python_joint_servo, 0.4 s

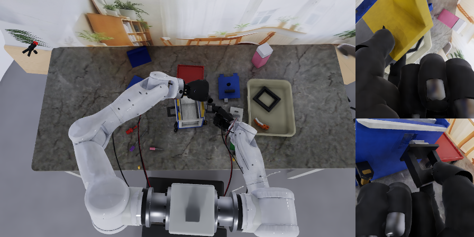R joints -93 -76 78 -97 66 39 -33, 479 -119 83, 87 49 6, 0 -12 99, 10, tips -2 -135 206, 2 -144 193, -25 -123 111, 3 -113 108, 6 -116 93. L joints 28 -59 -15 -82 82 -36 19, 481 -46 208, 2 -16 -99, 13 -98 16, 8, tips 25 146 191, 31 157 180, -4 137 98, 19 125 96, 23 129 78. Camera -14 32 1277, 34 2 -94, 4 -100 0
right.servo_j([-1.631, -1.326, 1.368, -1.687, 1.155, 0.685, -0.576])
right.gripper.move(0.010)
right.move_thumb(-0.002, -0.135, 0.206)
right.move_index(0.002, -0.144, 0.193)
right.move_middle(-0.025, -0.123, 0.111)
right.move_ring(0.003, -0.113, 0.108)
right.move_little(0.006, -0.116, 0.093)
left.servo_j([0.494, -1.027, -0.270, -1.427, 1.438, -0.627, 0.328])
left.gripper.move(0.008)
left.move_thumb(0.025, 0.146, 0.191)
left.move_index(0.031, 0.157, 0.180)
left.move_middle(-0.004, 0.137, 0.098)
left.move_ring(0.019, 0.125, 0.096)
left.move_little(0.023, 0.129, 0.078)

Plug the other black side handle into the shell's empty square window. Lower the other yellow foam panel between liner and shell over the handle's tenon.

right.servo_j([-1.620, -1.325, 1.364, -1.689, 1.184, 0.706, -0.617])
right.gripper.move(0.000)
right.move_thumb(-0.003, -0.134, 0.207)
left.gripper.move(0.000)
left.move_thumb(0.025, 0.145, 0.192)
